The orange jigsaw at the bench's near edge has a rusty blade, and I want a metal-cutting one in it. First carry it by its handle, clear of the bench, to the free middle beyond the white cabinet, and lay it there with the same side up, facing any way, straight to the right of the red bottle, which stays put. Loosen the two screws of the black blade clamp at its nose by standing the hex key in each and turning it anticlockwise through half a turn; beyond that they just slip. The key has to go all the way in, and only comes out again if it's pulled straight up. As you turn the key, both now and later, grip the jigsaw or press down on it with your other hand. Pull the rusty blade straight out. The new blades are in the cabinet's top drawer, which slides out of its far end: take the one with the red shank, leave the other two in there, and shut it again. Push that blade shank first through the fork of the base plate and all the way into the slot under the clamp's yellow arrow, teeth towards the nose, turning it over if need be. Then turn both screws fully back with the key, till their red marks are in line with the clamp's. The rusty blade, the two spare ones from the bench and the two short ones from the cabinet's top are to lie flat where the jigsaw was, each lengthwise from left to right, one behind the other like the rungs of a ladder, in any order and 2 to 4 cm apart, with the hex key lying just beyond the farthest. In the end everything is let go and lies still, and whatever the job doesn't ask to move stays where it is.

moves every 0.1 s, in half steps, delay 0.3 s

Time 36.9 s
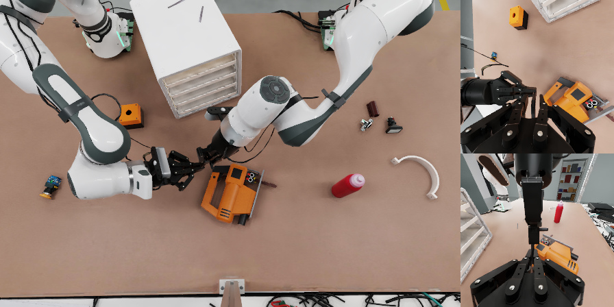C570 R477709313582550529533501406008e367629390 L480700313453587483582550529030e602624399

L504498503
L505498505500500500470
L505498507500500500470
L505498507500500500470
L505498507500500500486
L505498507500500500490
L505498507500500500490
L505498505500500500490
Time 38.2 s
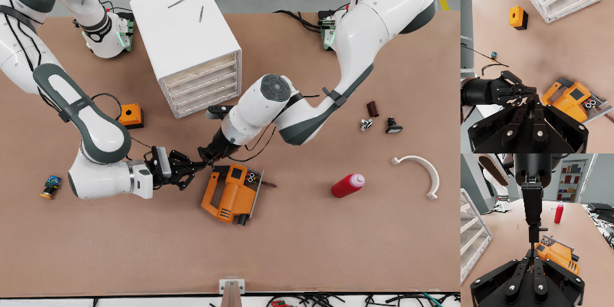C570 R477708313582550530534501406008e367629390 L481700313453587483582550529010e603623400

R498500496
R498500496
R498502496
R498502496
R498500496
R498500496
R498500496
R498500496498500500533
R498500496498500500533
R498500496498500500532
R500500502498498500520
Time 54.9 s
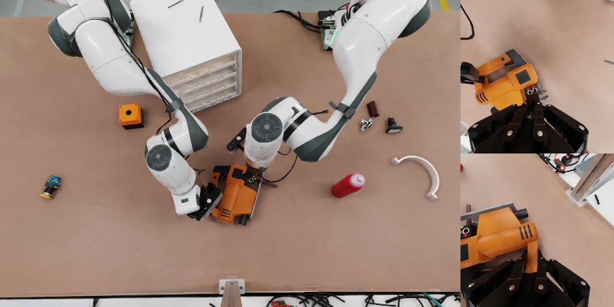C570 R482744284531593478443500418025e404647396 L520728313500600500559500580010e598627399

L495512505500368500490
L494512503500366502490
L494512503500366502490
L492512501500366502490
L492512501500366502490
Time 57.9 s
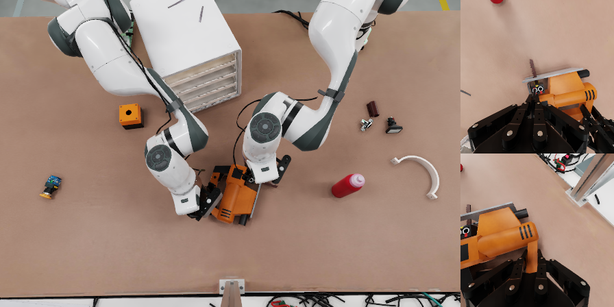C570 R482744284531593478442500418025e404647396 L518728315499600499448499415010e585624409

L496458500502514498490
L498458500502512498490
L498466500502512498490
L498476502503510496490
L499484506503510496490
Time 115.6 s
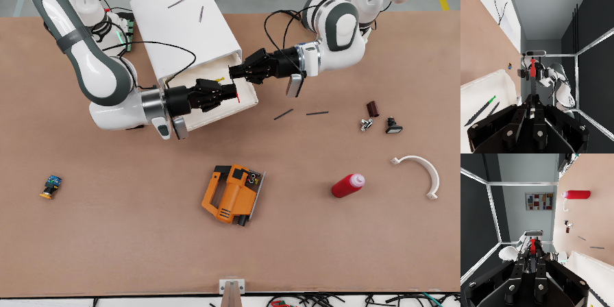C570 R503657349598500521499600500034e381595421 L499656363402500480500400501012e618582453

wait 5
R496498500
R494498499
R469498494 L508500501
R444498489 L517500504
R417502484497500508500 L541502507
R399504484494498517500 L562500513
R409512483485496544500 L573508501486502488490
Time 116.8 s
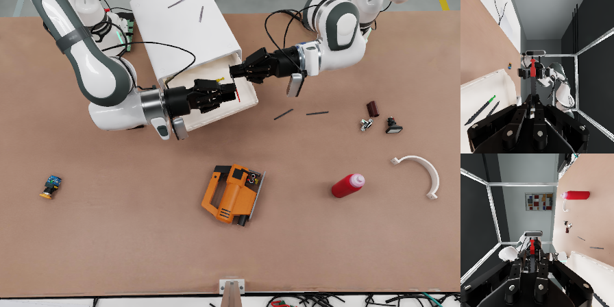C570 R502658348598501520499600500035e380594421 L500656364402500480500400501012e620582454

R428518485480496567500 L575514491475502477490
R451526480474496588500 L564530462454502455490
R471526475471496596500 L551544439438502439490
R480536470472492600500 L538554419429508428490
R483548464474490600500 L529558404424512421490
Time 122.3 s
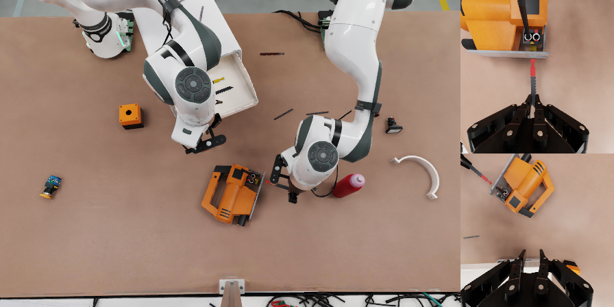C570 R474702340492598516408499461035e402608416 L553738301500600501530499595012e587624406

R449478613525504505500
R452476615525504505500
R452476615527504505500
R452476615527504505500
R453476612525504505500
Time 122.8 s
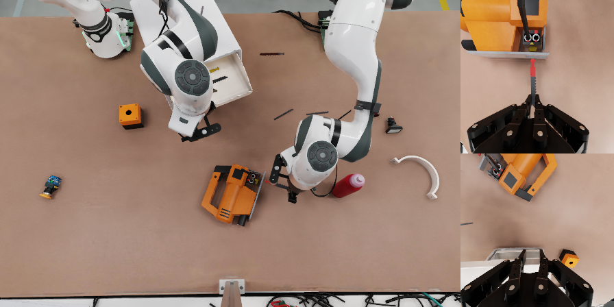C570 R468701353487596525408498460035e399603420 L553738301500600501531499595012e587624406

R464476589520504502500
R466476583518506502500
R469476578516506502500
R471476576516506502500
R472476572514506500500
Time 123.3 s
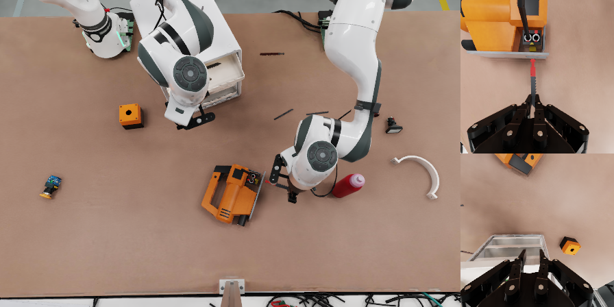C570 R463701366482592534408497460035e397599424 L553738301500600501531499595012e587624406

R474476568514506498500
R477476559512506499500
R478476555510506497500
R480476553510504497500
R482476551508506497500
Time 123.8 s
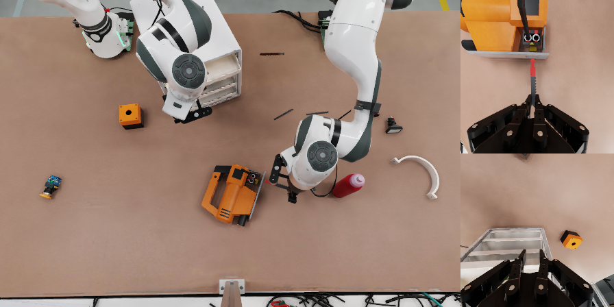C570 R460701372481590538408497460035e395597426 L553738301500600501531499595012e587624406

R482476551508506497500
R483476546508506497500
R485478544507506495500
R488478538505506495500
R490478535505506495500
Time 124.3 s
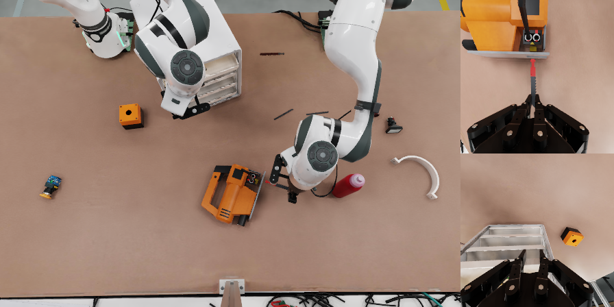C570 R458700376480590539408497460035e394596428 L553738301500600501531499595012e587624406

R492480531505506495500
R494480531505506495500
R491484525503504496500
R492488517
R495494511
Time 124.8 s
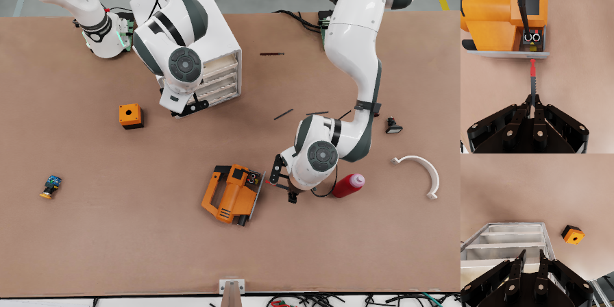C570 R458699378481589541408499461035e393594429 L553738301500600501531499595012e587624406

hold
R500504500
R500506500
R500506502
R500506502
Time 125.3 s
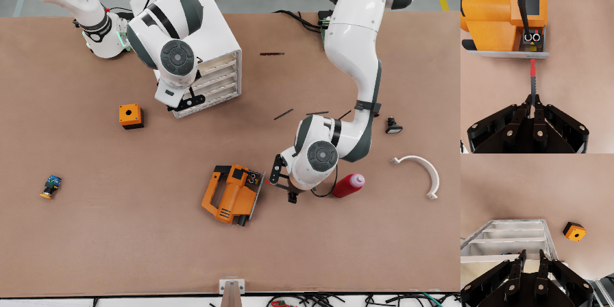C570 R457697380483590541407500462035e391592431 L553738301500600501531499595012e587624406

R500506502
R500506502
R500506502
R500504500
R502504500
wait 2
R508502485502498502506
R513502472502500502506
R530502432498496496505
R545502392493494489500
R558506348483486474500
R565512319474480465500
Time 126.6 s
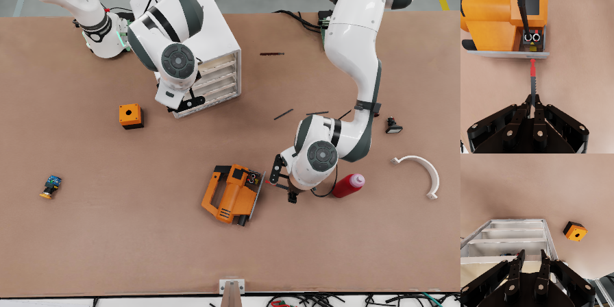C570 R457699380483589543408500462041e392594429 L553738301500600501531499595012e587624406

R564522299465474458500
R559526293460472456500
R552530294457470459500
R546530297455470463500
R540534300452470468500
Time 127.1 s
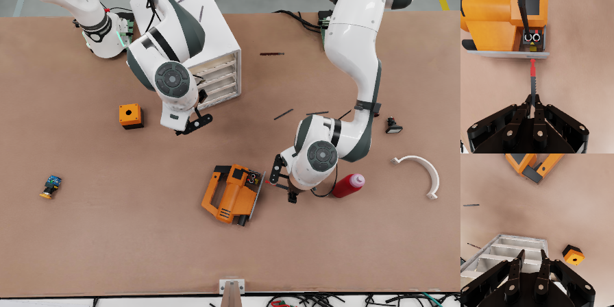C570 R467703354498596529414514450041e395600421 L553738301500600501530499595012e587624406

R536536300450470470500
R530540299448470472500
R526542297447470476500
R522546304447472480500
R521550312450474484500
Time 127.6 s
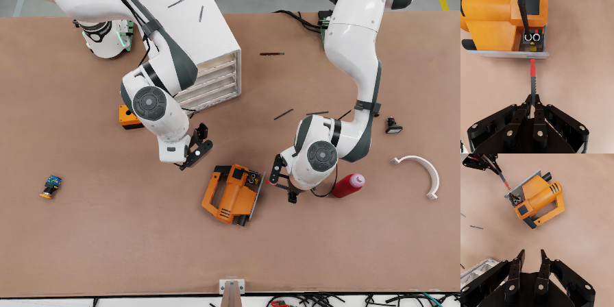C570 R472712322518598504429516432041e395609412 L553738301500600501530499595012e587624406

R529558343460480489500
R537566371469484492500
R539554405477490495500
R537540427483494494500
R527512444485496496500
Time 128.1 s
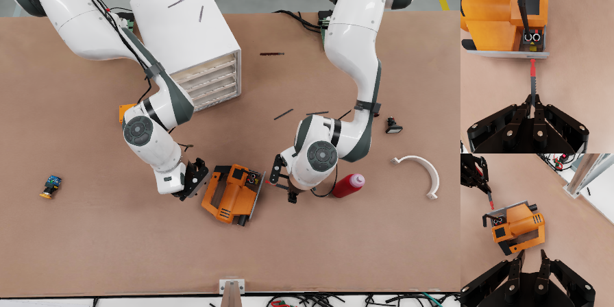C570 R474726296528595485440505420041e397622402 L553738301500600501530499595012e587624406

R520490453488496497500
R515474460488496499500
R512470464488496499500
R510472469490496499500
R509478471490496499500
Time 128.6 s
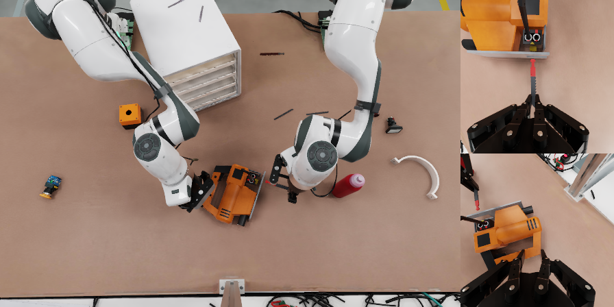C570 R477734291530594482441503419041e399632397 L553738301500600501530499595012e587624406

R507482475492498499500
R504490481
R501498488
R499502494
R500504498
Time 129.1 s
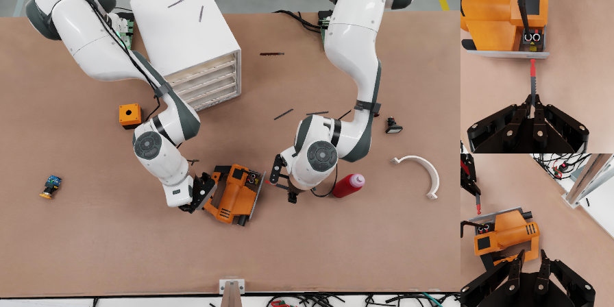C570 R479730287530593479443500418041e399633397 L553738301500600501530499595012e587624406

hold
hold
R502498502
hold
hold
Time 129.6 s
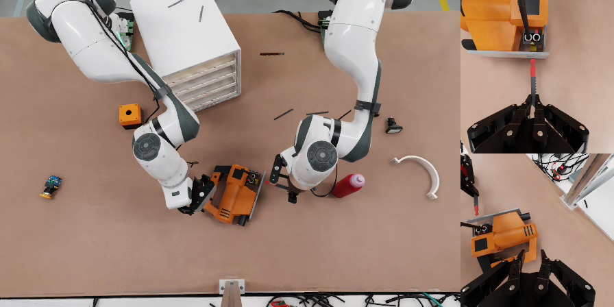C570 R479731286531593478443500418041e399634397 L553738301500600501530499595012e587625406

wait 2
R500506502 L500508498500502500490
R502514502502504502500 L501514494
R508530499502506502500 L499528492500506500490
R512546497500506502500 L499538488500508500490
R517554492 L493540489500508500490
R518556486 L489536491500508502490
R516542484 L489526491500506502490
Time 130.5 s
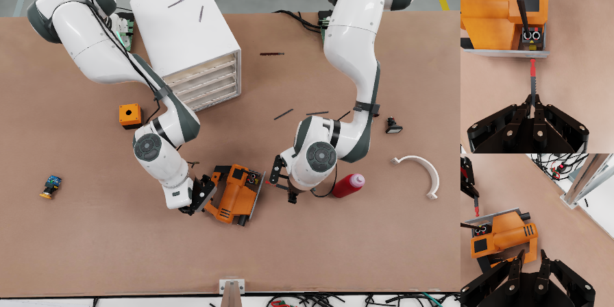C570 R479733287530593479441501419041e399636396 L553741301501600501530499595012e587626406

R514534482 L479514496500506504490
R512526482 L474506499500506504490
R510518487 L474502501500506504490
R507512489 L472500503
R505508491 L474502503
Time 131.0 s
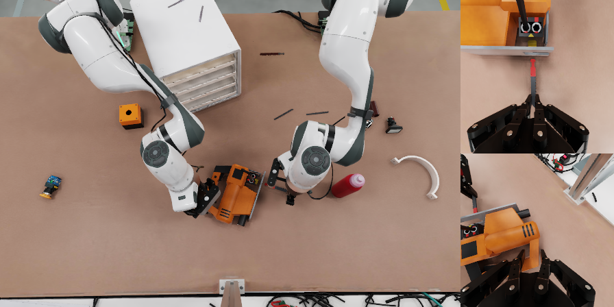C570 R481742286531593479440501420041e401642395 L552746300502600500532499595012e586629405

R503506494 L474502503
R503506496 L476502503
R502506498 L478502501
R502504498 L478502501
R502504498 L482502500
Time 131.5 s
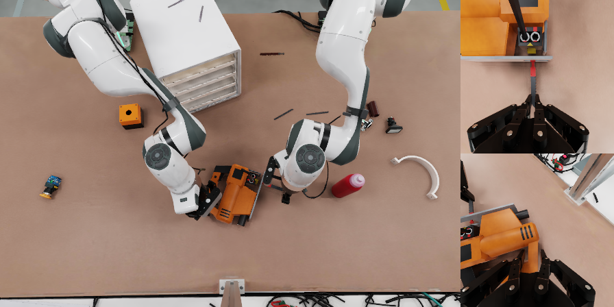C570 R482743285531593478440501420041e401646394 L549746301502600500533499594012e584629405

L484502500
L488502499
L490502499
L490502499
L490502499
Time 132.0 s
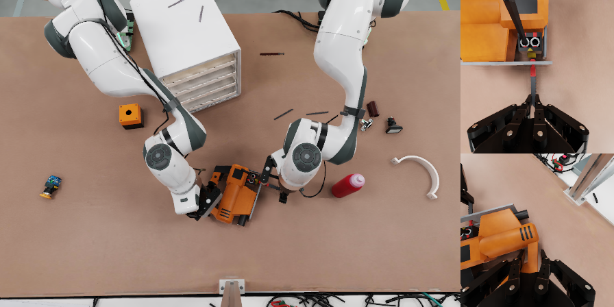C570 R482744284530593477440500420041e402646394 L547746302502600500534500594012e584630406

L492502499
L496502498
hold
hold
hold
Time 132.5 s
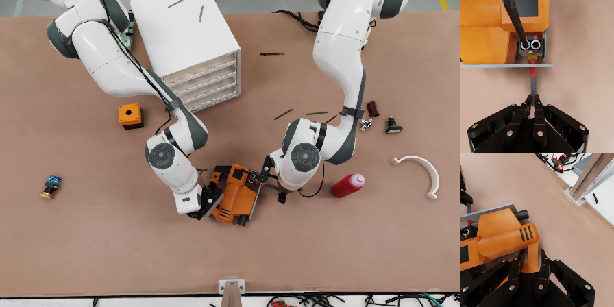C570 R483744284529593477440499420041e403647395 L546746302501600500534500594012e584630405

hold
hold
hold
hold
hold
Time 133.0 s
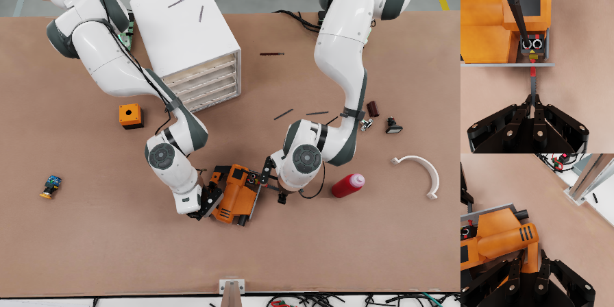C570 R483744284529593477440499420041e403647395 L546746301500600500533500594012e584631405

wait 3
R498500502502502498460
R500500502502502498460
R500500502502500498463
R500500502502500498476
R500500502502500498476
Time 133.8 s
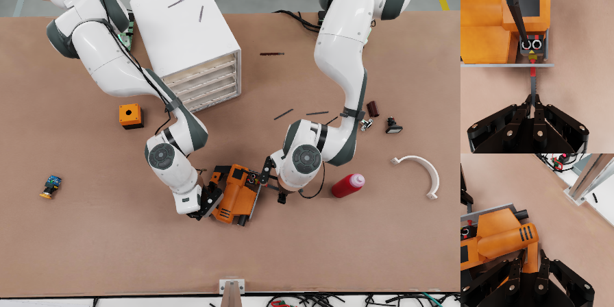C570 R482744284529593477440499420025e403647395 L546746302500600500533499594012e584631405

R500500502502500498476
hold
hold
hold
hold
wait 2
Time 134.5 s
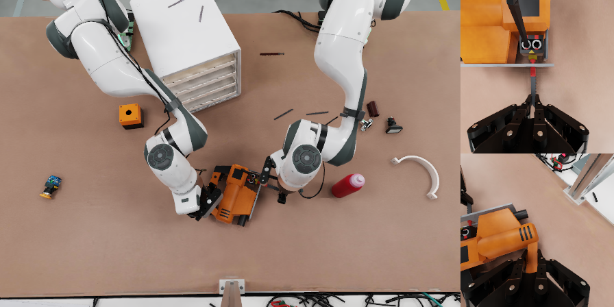C570 R482744284530593478439500420025e402647395 L546746302500600500533500594012e584631405

hold
L500500502
L498500502
hold
L495500505
L491500505
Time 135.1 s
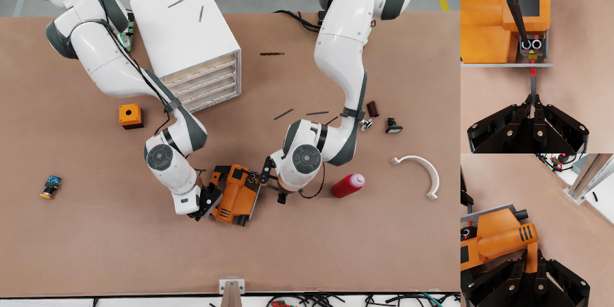C570 R482744284530593478439501420025e402647395 L546746302500600500534500594012e584631405

L487500508
L481500508
L475500511
L471500514
L466502516
L464504518
L466506518
L469506514
L475506511
L479506509
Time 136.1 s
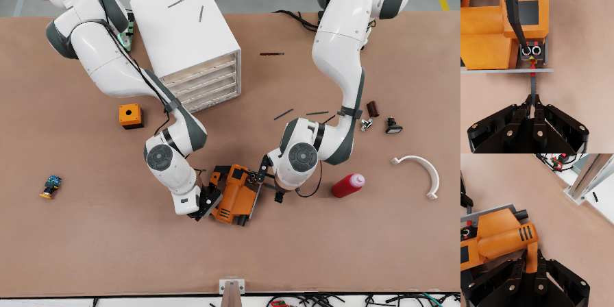C570 R482744284530593478440501420025e402647395 L542745303500600500535500594012e583630406

L475506509
L471506512
L473506511
L473506511
L473506511
L473506511
L473506511
L475506509
L478506505
L482506502
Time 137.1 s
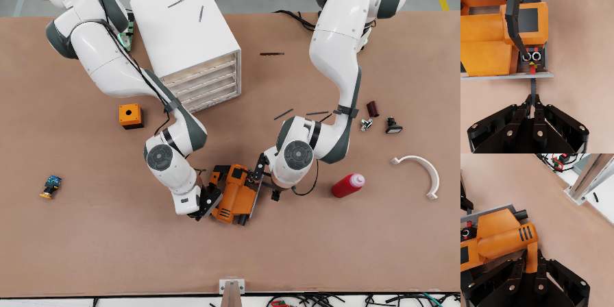C570 R482744284530593478440500420025e402647395 L540745304500600501534499594012e582630406

L484506500
L486506500
L486506500
L486506500
L486506500
